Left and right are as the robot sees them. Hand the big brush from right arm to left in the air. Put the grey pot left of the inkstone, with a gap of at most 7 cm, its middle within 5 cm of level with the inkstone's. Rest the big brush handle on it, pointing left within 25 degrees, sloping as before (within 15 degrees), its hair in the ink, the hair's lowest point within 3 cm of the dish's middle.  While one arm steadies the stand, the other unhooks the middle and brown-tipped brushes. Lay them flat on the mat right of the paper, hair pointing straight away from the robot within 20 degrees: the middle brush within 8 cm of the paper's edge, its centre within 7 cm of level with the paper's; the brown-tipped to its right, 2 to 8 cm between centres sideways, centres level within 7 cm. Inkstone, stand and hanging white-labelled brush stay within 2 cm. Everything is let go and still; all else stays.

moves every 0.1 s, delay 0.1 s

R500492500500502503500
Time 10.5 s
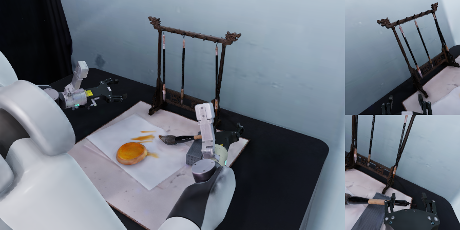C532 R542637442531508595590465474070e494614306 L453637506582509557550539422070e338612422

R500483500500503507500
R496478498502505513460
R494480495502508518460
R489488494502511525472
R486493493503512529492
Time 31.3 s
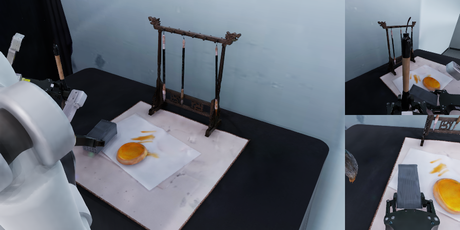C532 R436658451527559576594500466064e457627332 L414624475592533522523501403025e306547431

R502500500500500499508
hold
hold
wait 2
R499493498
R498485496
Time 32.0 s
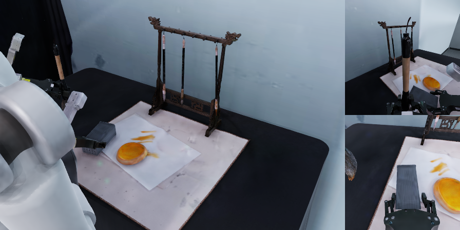C532 R436658451528559576594499466069e458626332 L414624475592533522523501403025e306547431

R496470493 L501500499499499500490
R495459489 L502500499498498499490
R507455496503501500460 L505500497496497499490
R520458504505501499460 L507500496495495498490
R539464514508503497469 L512500492491491496490
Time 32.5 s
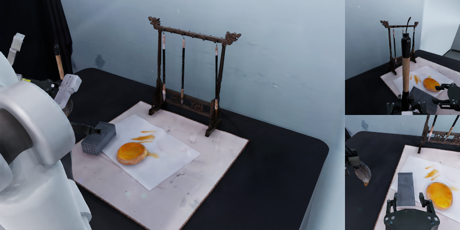C532 R440637449529555578594499465033e460626332 L415624475591532526530495405025e306549432

R551469520510504496488e521497504 L516501490486487495490
R556472523511505495500e524496505 L522502485481483494490
R556473522510505495500 L526502483479480492490
R556473523510504494500 L528501479478479491490
R556473524510504494500 L529500480477479491490
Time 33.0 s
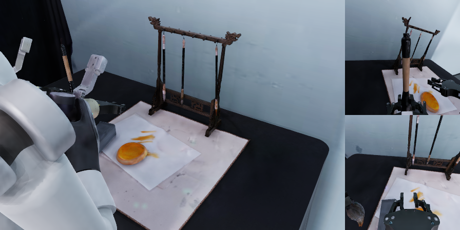C532 R464624460537539584591500460026e469624336 L424626471583534545555464425025e308558433

R555475526509504495500 L530500480477479490490
R555474527509504495500 L531500481477479490490
R554475529508504495500 L532503480477479490490
R553476532507504496500 L533504480478478490490
R549478534505503497500 L534510479477478490490
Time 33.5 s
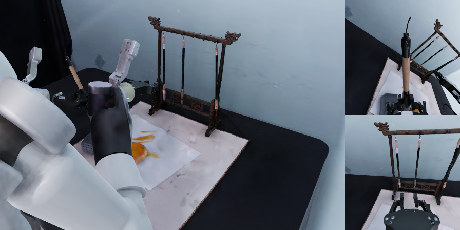C532 R489613475544523586589500454026e481618343 L437630463565545561570433475025e319584433

R545480535504502497500e519478527 L535513479477478489490
R533484528503502498500e515481522 L534523480478479490490
R524487519 L534530479479480491490
R510494510 L529529482482483493490
R503497503 L525525484485486494490e536531469
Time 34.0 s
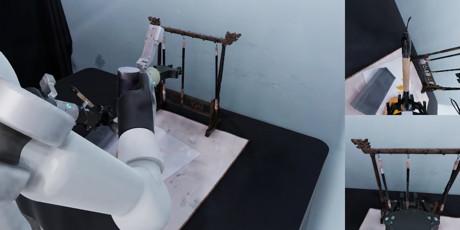C532 R504606487547519586588499452026e486611352 L452642454550559564557423527025e341610426

L516517491490491496490e522522473
L509513492493494497490
Re505497499 L504505497497497499490
Re505497499 L502501498
R502499500 L501498501
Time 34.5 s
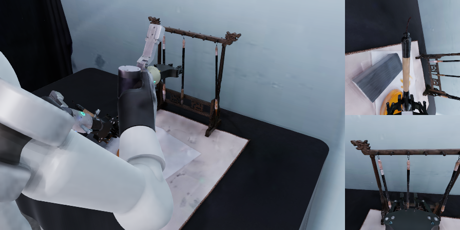C532 R504606487547519586588500452026e487610353 L456648451546564562551424541025e350618418

L501499501
hold
hold
hold
hold
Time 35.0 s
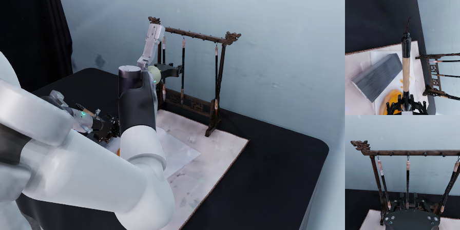C532 R504606487547519586588500452026e487610353 L456647451546564562551424540025e350618418

hold
L500507499498500500490
L500515499496499500490
L499519499496499500490
L499519499496499500490e499506484
L499515499e499506485
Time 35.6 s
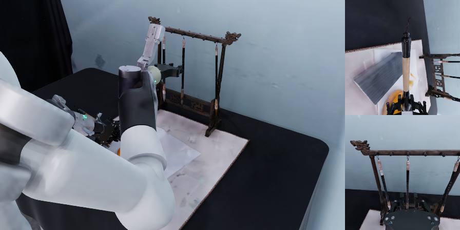C532 R504606487547519586588499452026e488609353 L457654451546567559550426545025e350619416

L499512498
L499509499
L499509499
L499506499499500501514
L500503499499500501510
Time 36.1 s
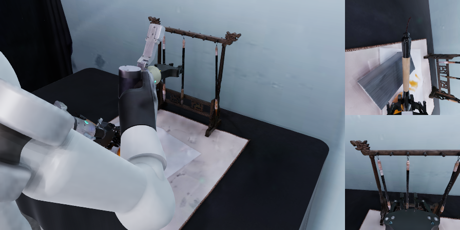C532 R504606487547519586588499452026e488609353 L456658451545567558550427546025e349620412

L500500500500500500508e500502494
Le499502493
L499502499
hold
hold
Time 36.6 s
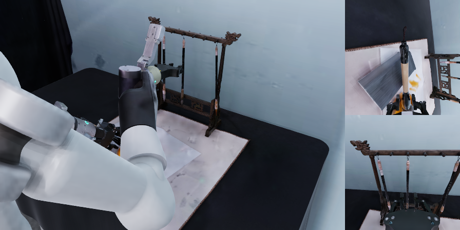C532 R504606487547519586588499452026e488609353 L457658451545567558550427546033e349620411

hold
L495493494
L491485488
L488475486502502501500
L487469488505505502500
L495467507513510504493e489493511
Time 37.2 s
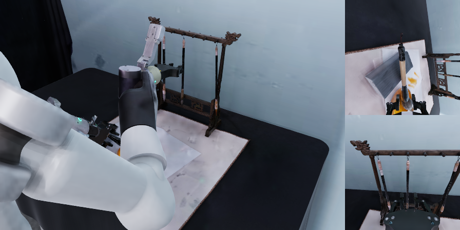C532 R504606487547519586588499452026e488609353 L452647447546565560555426539032e346618415

L502469524519515507493e490489519
L506470537523518509495
L509468545526520509500
L509469547527520510500
L508470548527520511500
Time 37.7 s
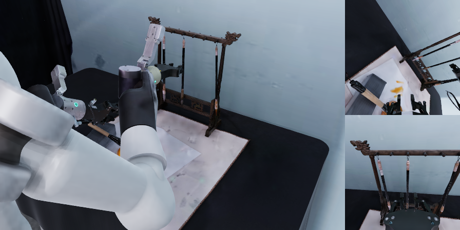C532 R504606487547519586588499452026e488609353 L456634463558548566570429490027e340609426

L509470547527520510500
L508470548528520510500
L509471548528519511500
L509471549527519511500
L514470551527519510500
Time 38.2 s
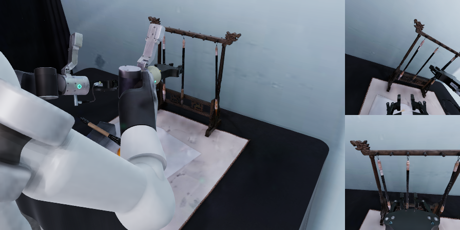C532 R504606487547519586588499452026e488609353 L463617488577528557564466431027e337593441

L517471554527518510500
L525476550523516509500
L531480547519513508500
L528485534513509505500e531499512
L522488524509506503500e525500507
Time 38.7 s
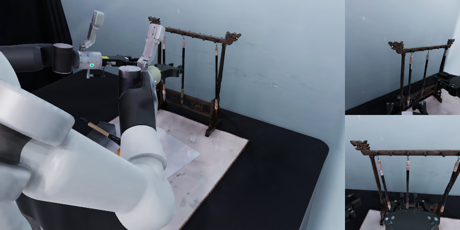C532 R504606487547519586588499452026e488609353 L475608509587522545546501411027e343587449

L511495512504503501500
L504498504
hold
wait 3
L507503503
L514505507
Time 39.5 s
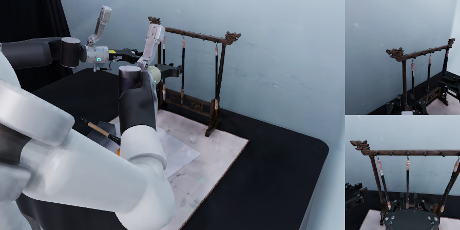C532 R504606487547519586588499452026e488609354 L478607512587522544545503411027e350587450

R504501507 L521505509
R508503514 L524505511501500499500
R510503520 L521504509
R511503523 L516503507
R509502520 L512502506
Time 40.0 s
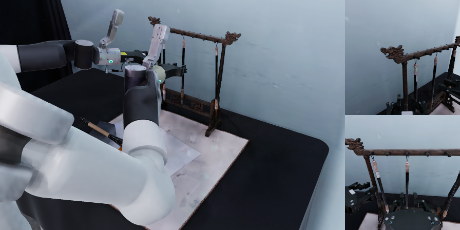C532 R508609494547519586588500452026e487606358 L487610516587521544544504411027e359588451

R506501515 L512502506
R504501513e504488511 L508501503500500500482
R504501513e504487511 L503499501500500500482
R504498508501500499474 L500499500500500500488
R500498503501500500474 L500500501500500500495
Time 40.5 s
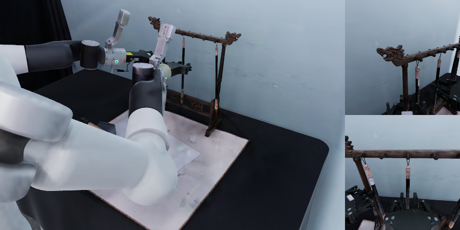C532 R512609500548518586587500451015e488601363 L490611518587521544544504410014e364588451

R497500501500500500485 L500500501500500500495
R497500501500500500494 L500500501500500500495
R498496500500499500494e506495500
R499492500500499500494e509493500
R501492500
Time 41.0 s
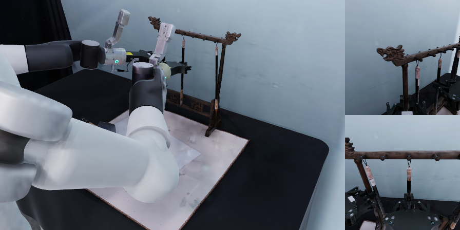C532 R511608500547519586588500452007e488600363 L490611518587521544544503410014e364588451

R500496500
hold
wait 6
R498500499
R497501498
R495501495
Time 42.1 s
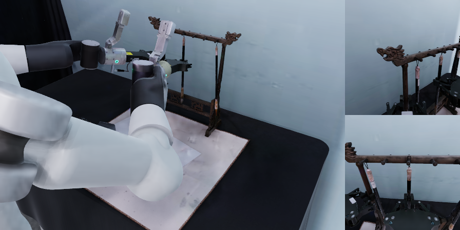C532 R511607499547518586588500452007e490600362 L490611518587521544544503410014e364588451

R495501492
R493501490
R492501488
R494502493
R498502498e504498499
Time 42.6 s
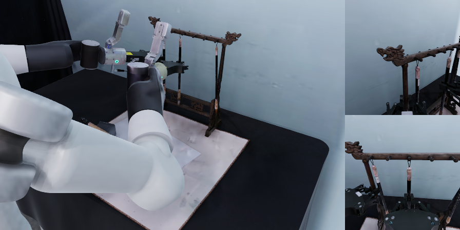C532 R507608495547519586588500452007e491602360 L490611518587521544544503410014e364588451

Re504496501
R502497500
R501497500
R501497501
R500498501
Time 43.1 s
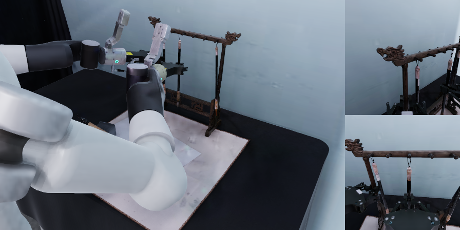C532 R508608495547518586588500452007e492602359 L490611518587521544544503410014e364588451

hold
hold
hold
R500500497499499499493
R499501494499497497493
R498503487497493493493
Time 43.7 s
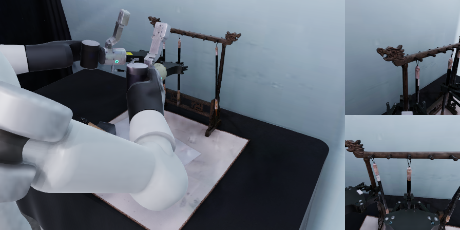C532 R508607494546518587589498454007e495601356 L490611518587521544544503410014e364588451

R497507480494489490493
R497509469491484486493
R497510461489480482493
R500515455487476478493
R502517453486472475493
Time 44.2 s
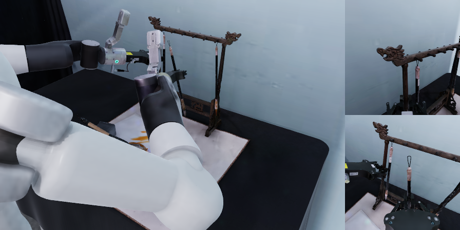C532 R503612477516524596593463494007e510594338 L490611518587521544544503410014e364588451

R506518457487474475493
R508518462488477477493
R506517470490480481493
R508514475491483484493
R508517472490480482494
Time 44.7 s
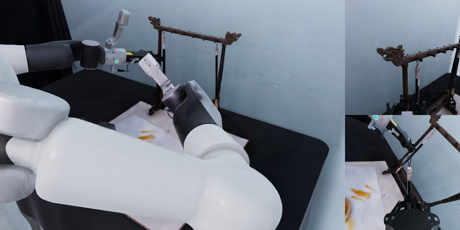C532 R504621462491540591570438534007e521580324 L490611518587521544544503410014e364588451

R510519468489477479494
R514522463487475476493
R515523460486473475494
R517522458486473474494
R518521458486472474494
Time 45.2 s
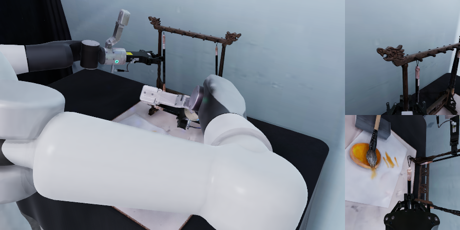C532 R508633442474567569513431571007e524570320 L490611518587521544544503410014e364588451

R517521459486472475494
R517522459487472475494
R512525462487472475494e500497504
R508528465486473475494e500500508
R497530476488476480494
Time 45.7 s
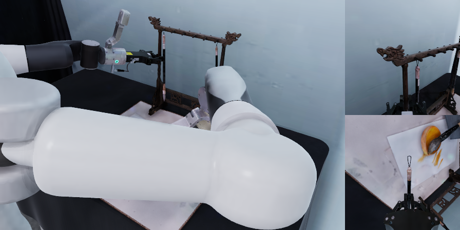C532 R516647420486593535442464573007e525566322 L490611518587521544544503410014e364588451

R492532483489479483494
R491528489492483487494
R491524493494487491494
R493521494496492494494
R495520495497496497494
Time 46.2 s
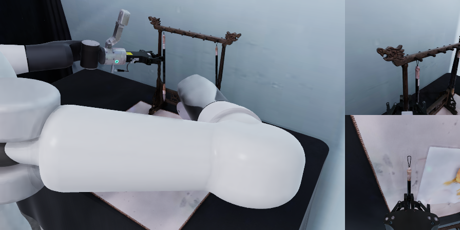C532 R514659416498597523421485560007e524568328 L490611518587521544544503410014e364588451

R497519497
R498519498
R498512498499500500514
R499505498499500500513
R500502499500500500511
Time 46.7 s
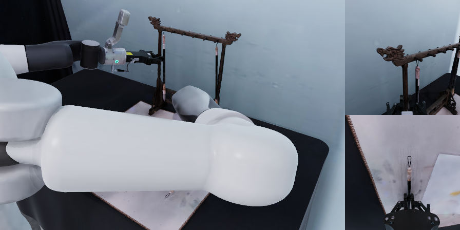C532 R513665416498598521420486559018e524570329 L490611518587521544544503410014e364588451

hold
R499502498
R499501498
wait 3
R500489500501502501500
R500478500502503502500
R503468507507508506500
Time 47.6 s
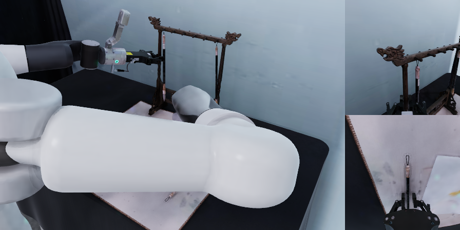C532 R512660415496597523423482561020e524569326 L490611518587521544544503410014e364588451

R503465511511512510500
R506468517516519514500
R507473522518523517500
R507480522520526520500
R507482524521528522500
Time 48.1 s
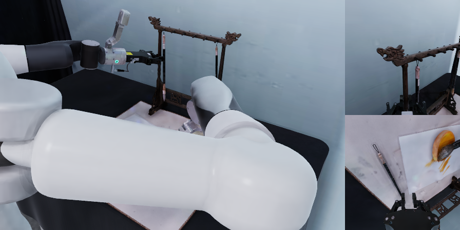C532 R514645427483581557463442572020e525569315 L490611518587521544544503410014e364588451

R507485522521528523500
R506485523521528522500
R505486522521528522500
R503486523521527522500
R501488522521527523500
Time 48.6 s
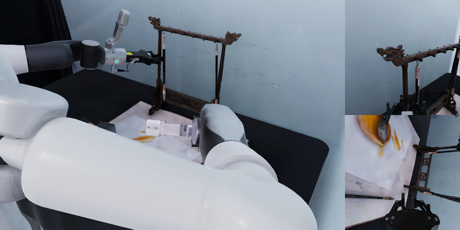C532 R518635441497544590527414544020e522577309 L490611518587521544544503410014e364588451

R498488523521527523500e489533505
R496489523521527523500e486540511
R494490523522527524500
R493490524522527524500
R494490524522527524500
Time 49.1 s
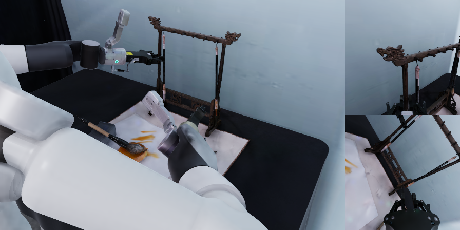C532 R520627451530515594566426490020e514593316 L490611518587521544544503410014e364588451

R496490526522527524500
R498490527522527524500
R504489529521526522500
R508489530520525521500
R512490528517520518500
